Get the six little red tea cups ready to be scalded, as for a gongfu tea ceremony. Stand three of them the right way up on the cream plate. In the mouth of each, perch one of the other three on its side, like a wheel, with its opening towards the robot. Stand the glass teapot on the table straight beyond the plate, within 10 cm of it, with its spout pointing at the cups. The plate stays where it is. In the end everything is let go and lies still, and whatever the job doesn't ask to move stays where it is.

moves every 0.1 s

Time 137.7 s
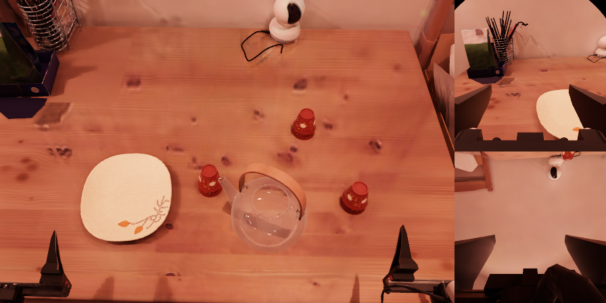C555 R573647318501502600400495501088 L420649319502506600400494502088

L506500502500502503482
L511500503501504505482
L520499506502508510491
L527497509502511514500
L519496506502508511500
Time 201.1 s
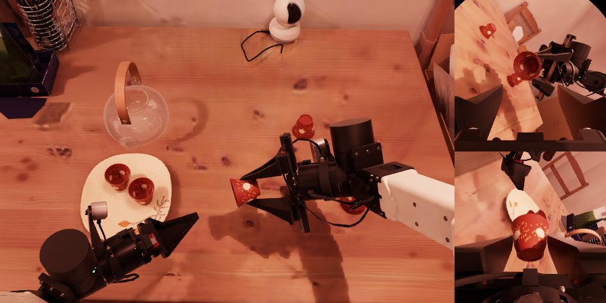C555 R503656339407534510479424561043 L484654326584507554470589535062

R490485487494503511490 L507485497505501492500
R491487487495503510490 L508488500504500494500
R491488487496502509490 L507491502503499495500
R493489490497502508490 L506491503503499496500
R495490491497501507490 L505491502503499497500
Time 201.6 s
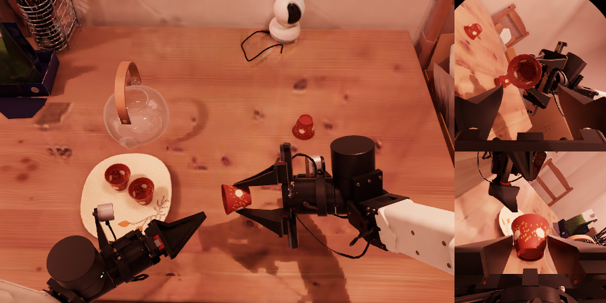C555 R500653334404524512491426567043 L487652326585500553477590538062

R496492494498501505490 L503493501503499498500
R496493494499501504490 L503494503
R496493493499501504490 L504494504
R496493493499501505490 L505494504
R497493494499501504490 L505495504
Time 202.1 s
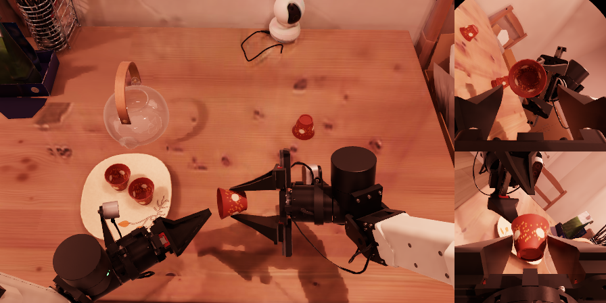C555 R498651332402518513497429570043 L489651327585498553478589539062

R498494496 L503495503
R499496498 L501496502
R500496499 L500496501
R500497499 L500496501
R500497499 L500496501
R500497499 L500496501
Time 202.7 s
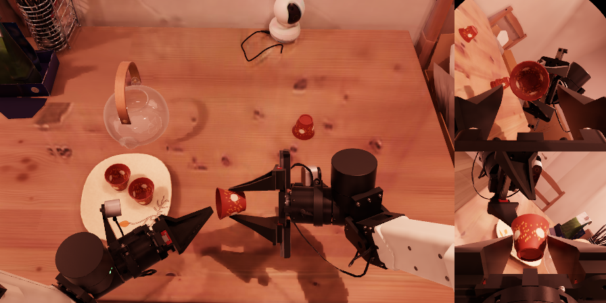C555 R497650331402516514499429571043 L490650328585497553478589539062

R500498499 L500497500
hold
hold
hold
L505499503500501499509
L508500506500501499509
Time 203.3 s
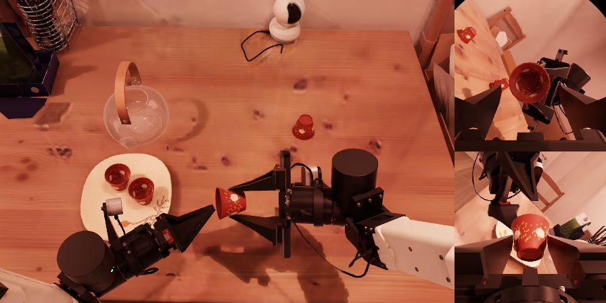C555 R497650331402516514499429570043 L491650328585497553479589540068

L509500506500501499505
L505499504
L504499503
L505500504
L507500504
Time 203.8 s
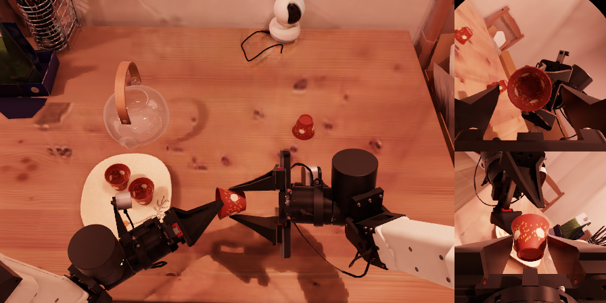C555 R497650331402516514499429570043 L494650330585496552479589541071

L507500505500500499500
L506501504
L503501502
hold
hold
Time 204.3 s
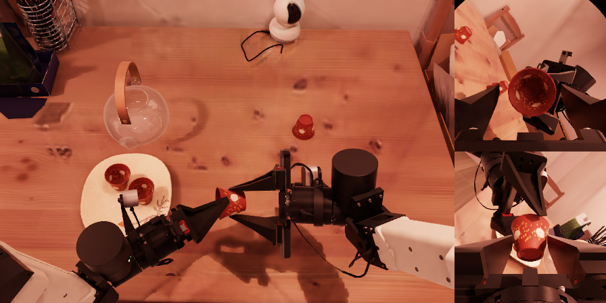C555 R497650331402516514499429570043 L496650332585496552479589541071

hold
hold
L500499501499500499468
L499498501499501499468
L499499500500501500481
L499500501499500500488
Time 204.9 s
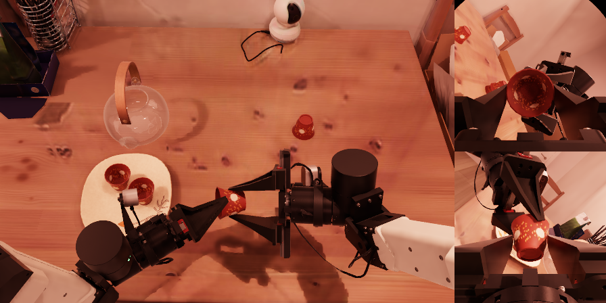C555 R497650331402516514499429571043 L496650332585495552480589540052

L499500501500500500488
L499500501500500500488
R500500499500500501527
R500500499500500501527
R502500500500500500519 L499500500
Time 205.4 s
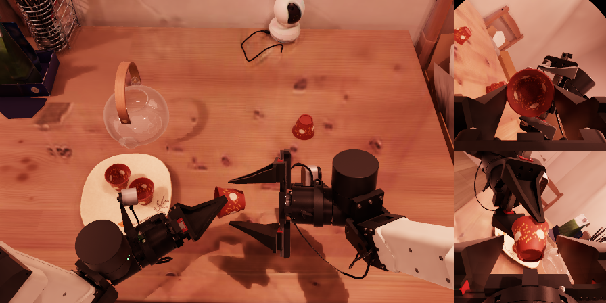C555 R497649331402515514499429570068 L496650332585495552480589540052

R505501500
R512501501500500498500 L494501499499500501490
R518501502501499497500 L490501499499500503490
R519505510505497492500 L485506501498500508490
R517510517508495488500 L482510503498500513490
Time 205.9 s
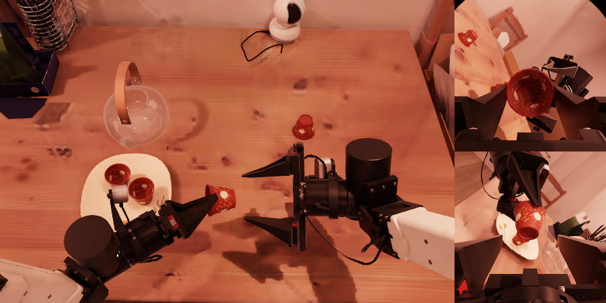C555 R503649333403518513495427569069 L492649333585498553477589539052

R515515521510494484500 L481514504497500516490
R515520520510493483500 L481517504496501518490
R515520521510493482500 L481517505496501519490
R515520522511494481500 L481516505496500519490
R515520522511494481500 L481516504496501519490
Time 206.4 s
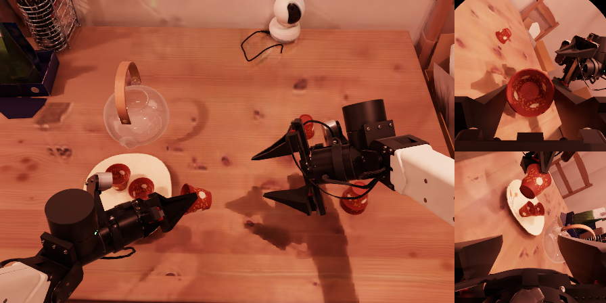C555 R510654346410542509468421552069 L481655336581525553452581534052

R516520522511493481500 L480516504496501518490
R517520522510493481500 L480515504497501518490
R517519522510493482500 L480513504497501518490
R517519523510493482500 L479511505497501518490
R517519523511494481500 L478511506497500519490
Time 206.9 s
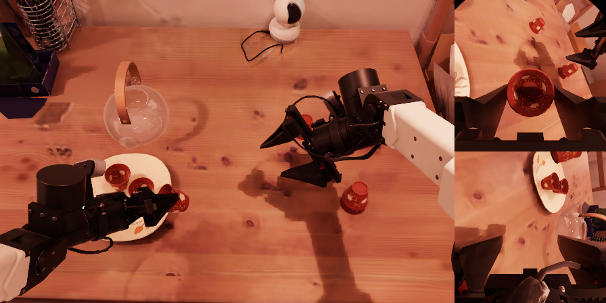C555 R517661358423564510442425533069 L471660339571549551432567530052

R517519523511494481500 L478511506497500519490
R517518524510493481500 L478510505497500519490
R517519524510493481500 L477509505497500519490
R518519523510494481500 L477508505497500518490
R518518524510494481500 L477507506497500518490
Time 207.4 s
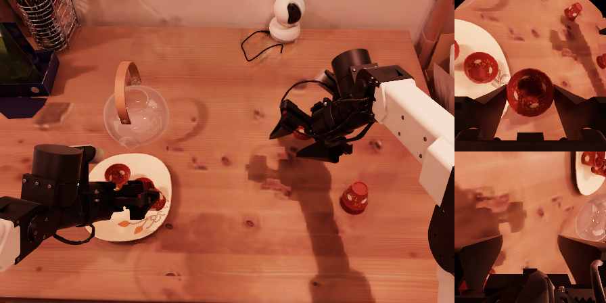C555 R524666369440579515423438516069 L462663342555567549417549527052

R518517525510493481500 L477507506496500518490
R517518524510493481500 L477507505496500519490
R517518524509493481500 L477507505496500519490
R517518525510494481500 L476511505497500518490
R517518524510494482500 L476515505497500518490
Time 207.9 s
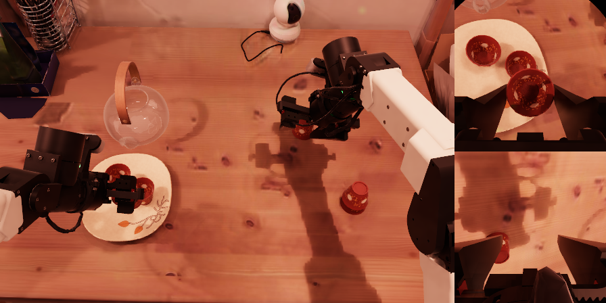C555 R531672382462589525408461498069 L452666345534583545406525524052

R516516525510494482500 L477518505496500518490
R515514524510494483500 L479517506497500516490
R511512517507496487500 L485511504498500512490
R509511514505496490500 L489509503499500508490
R508510514505497491500 L492508503500500506490
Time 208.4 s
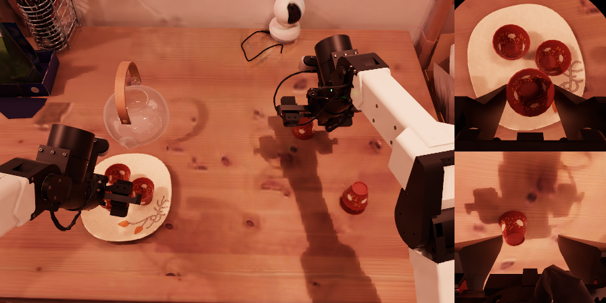C555 R537676391478591534403482486069 L444674347515590541403506523052

R508510512504497491500 L494509502500500505490
R507509511504498492500 L494508502499500505490
R506508509503498493500 L495507501499500504490
R504507506502499495500 L497504501
R504507505502499495500 L499503501
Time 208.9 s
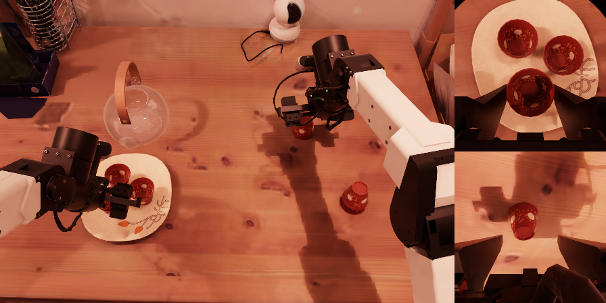C555 R540678396485591540402492481069 L442677348511591540403501523052

R504507506502499495500 L499505501
R505509507502499495500 L499507500
R504509505501500495500 L499506500
R503506503501500497500 L499503500
R502505502
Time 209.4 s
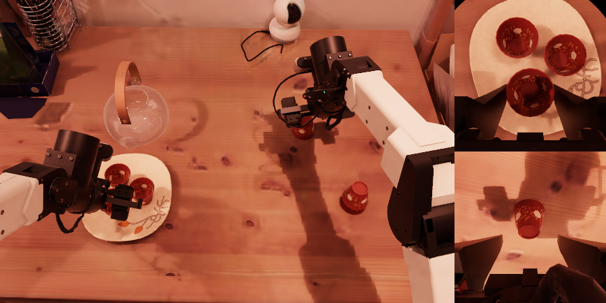C555 R541680398489590542402498479069 L442679348511591540403501523052

R501505501
R501504501
R502504501
R501504500
R501503500
